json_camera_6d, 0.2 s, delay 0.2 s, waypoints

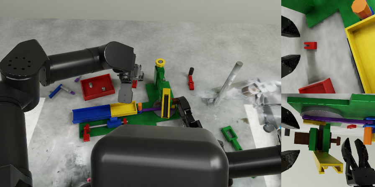R 163 38 910, -23 -78 58, -8 -58 -81, 45. L -30 -71 994, 7 10 99, -99 -11 8, 39. Camera 833, 0 -59 -81
{"right": {"position": [0.163, 0.038, 0.910], "rotation": [-0.969, 0.234, -0.077, -0.075, -0.579, -0.812], "gripper": 0.045}, "left": {"position": [-0.030, -0.071, 0.994], "rotation": [-0.115, 0.989, -0.096, -0.991, -0.108, 0.080], "gripper": 0.039}}

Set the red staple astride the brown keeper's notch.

{"right": {"position": [0.170, 0.043, 0.875], "rotation": [-0.971, 0.228, -0.070, -0.079, -0.582, -0.809], "gripper": 0.046}, "left": {"position": [-0.030, -0.072, 0.994], "rotation": [-0.115, 0.989, -0.096, -0.991, -0.108, 0.081], "gripper": 0.037}}
